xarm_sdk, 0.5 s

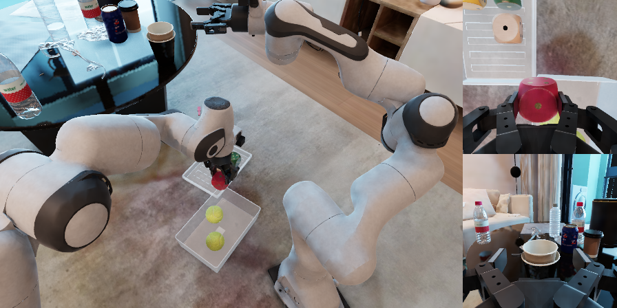R 635 -256 573, 50 86 -5, 87 -50 0, 85. L 369 -213 144, 0 0 -100, -83 -55 0, 46. Camera -200 -7 973, 60 -26 -76, -40 -92 0
right.set_servo_cartesian([634.9, -255.7, 572.6, -178.7, -87.1, 58.6])
right.set_gripper_position(845)
left.set_servo_cartesian([369.2, -213.1, 143.9, 180.0, 0.0, -56.3])
left.set_gripper_position(464)

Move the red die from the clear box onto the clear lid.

right.set_gripper_position(849)
left.set_servo_cartesian([418.3, -206.7, 131.5, 179.7, 0.2, -56.4])
left.set_gripper_position(64)
